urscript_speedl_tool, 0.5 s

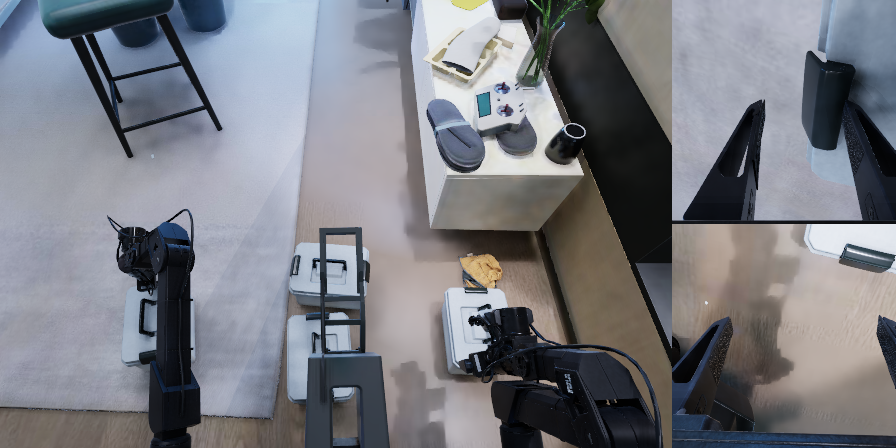R 317 949 229, -9 97 25, 99 5 16, 93. L -561 1117 516, -6 97 23, 18 23 -96, 44. Camera 1291, -1 85 53, 100 2 0

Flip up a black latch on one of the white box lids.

speedl(in_tool([0.000, 0.000, 0.000, 0.00, 0.00, 0.00]), a=5) # right
rq_move(0) # right
speedl(in_tool([-0.001, 0.004, 0.012, 0.00, 0.00, 0.00]), a=5) # left
rq_move(138) # left
